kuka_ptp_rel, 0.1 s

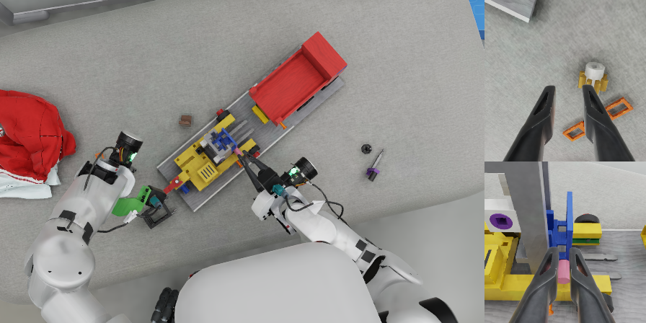R joints -13 -15 40 2 16 -13 5, 291 -25 91, 86 45 -26, 47 -88 1, 9. L joints -85 38 -121 27 1 -37 -13, 306 190 52, 8 -15 -99, -77 62 -15, 18. Camera 204 9 1023, 9 -3 -100, -22 -97 1

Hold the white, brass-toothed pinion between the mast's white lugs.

R: GRIP(8.3)
L: PTP_REL {A1 0.57, A2 -0.37, A3 0.03, A4 0.62, A5 2.18, A6 -0.37, A7 0.44}
L: GRIP(17.3)
